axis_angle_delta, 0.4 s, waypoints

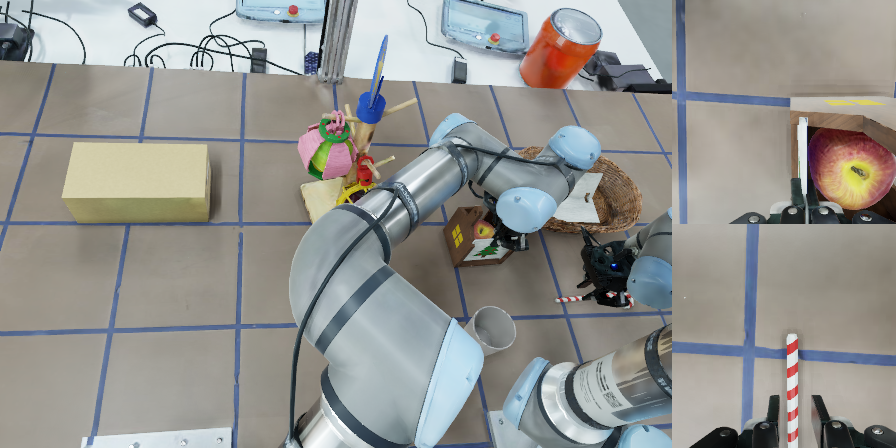R 353 -516 51, 0 0 -100, 100 7 0, 25. L 447 -301 110, -2 -2 -100, 100 8 -2, 3. Camera 1 199 954, 49 -16 -86, -8 -99 14

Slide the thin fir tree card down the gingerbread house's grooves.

right position: 0.0 0.0 0.0; gripper: 2.6
left position: 0.0 0.0 -1.4; rotation: 1.00 0.07 -0.06 0.4; gripper: 2.7
